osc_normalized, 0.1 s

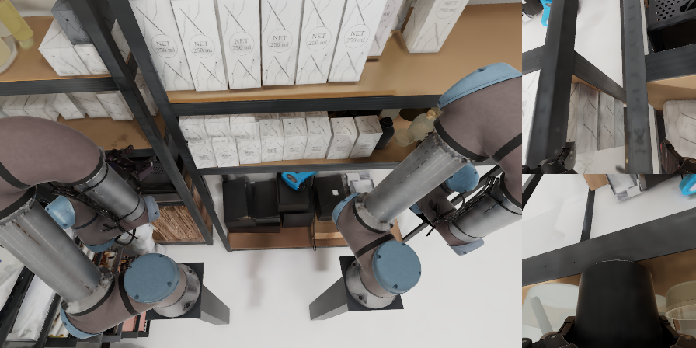R 432 -604 32, 75 -33 -57, 40 91 0, 83. L 406 404 102, 84 -44 -32, 46 89 -1, 87. Camera -147 26 876, 50 0 -86, -4 -100 -2

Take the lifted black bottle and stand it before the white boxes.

[-0.060, 0.029, 0.046, 0.001, 0.001, 0.015, -0.37, -0.076, -0.166, 0.006, -0.008, 0.028, -0.112, -1.00]
